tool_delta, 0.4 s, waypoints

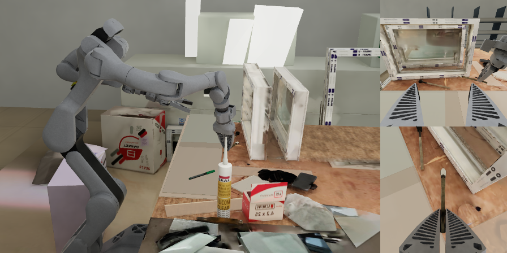R 182 772 1810, 15 94 31, 86 4 -52, 9. L -2 633 2035, 93 35 -9, -10 1 -99, 119. Camera 840, 0 34 94, 100 0 0

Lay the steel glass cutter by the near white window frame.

R541478530498502496493
